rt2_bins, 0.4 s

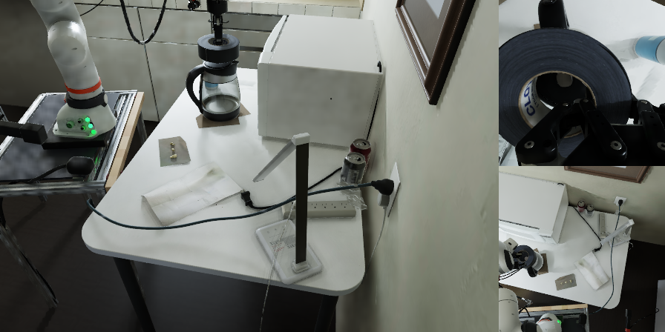R 475 175 278, -3 3 -100, -2 100 3, 43. Camera 497 -1176 795, 5 76 -64, 100 -7 0

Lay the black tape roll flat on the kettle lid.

0 125 129 116 127 129 128 245
